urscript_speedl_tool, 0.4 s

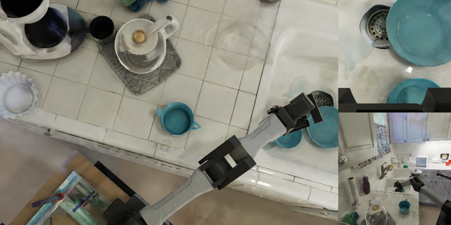R 383 1417 223, 45 88 14, 32 -1 -95, 37. Camera 1252, 0 98 18, 100 0 0

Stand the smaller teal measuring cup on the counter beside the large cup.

speedl(in_tool([0.002, 0.005, 0.001, 0.00, 0.00, 0.00]), a=5)
rq_move(134)
